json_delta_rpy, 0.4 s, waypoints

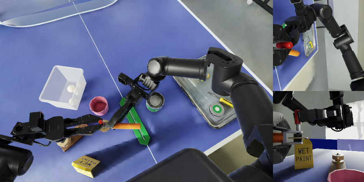R 318 28 133, -44 90 -1, 1 -1 -100, 33. L 333 68 187, -24 -95 -22, -97 26 -2, 15. Camera 145 5 756, 39 -20 -90, -45 -89 0

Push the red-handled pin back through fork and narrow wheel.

{"right": {"position": {"x": 0.0, "y": 0.1, "z": -0.2}, "rotation": {"roll": -0.4, "pitch": 0.0, "yaw": 0.1}, "grip": 0.00}, "left": {"position": {"x": 0.0, "y": 0.0, "z": -14.0}, "rotation": {"roll": -0.5, "pitch": -0.1, "yaw": 0.1}, "grip": 0.01}}
